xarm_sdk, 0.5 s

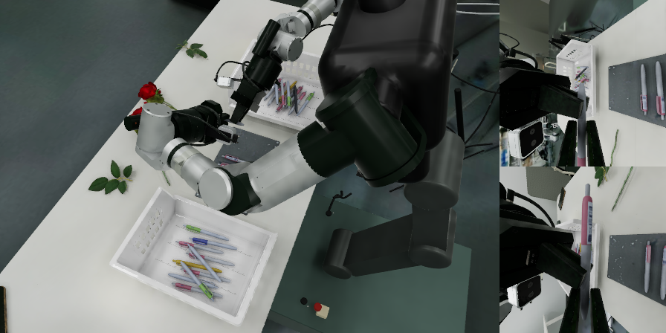R 304 -2 233, 23 78 -58, -3 -59 -81, 10. L 341 11 235, -38 -78 -50, 2 53 -85, 10. Camera 38 609 1007, 19 -52 -84, -94 -35 0
right.set_servo_cartesian([304.2, -2.1, 233.3, -125.4, -6.7, -11.8])
right.set_gripper_position(95)
left.set_servo_cartesian([340.8, 11.0, 235.4, -120.6, -10.9, 160.5])
left.set_gripper_position(96)

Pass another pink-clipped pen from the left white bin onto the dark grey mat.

right.set_servo_cartesian([305.1, -1.8, 234.3, -125.4, -6.7, -11.8])
right.set_gripper_position(0)
left.set_servo_cartesian([340.0, 12.2, 237.1, -120.5, -10.8, 160.5])
left.set_gripper_position(244)
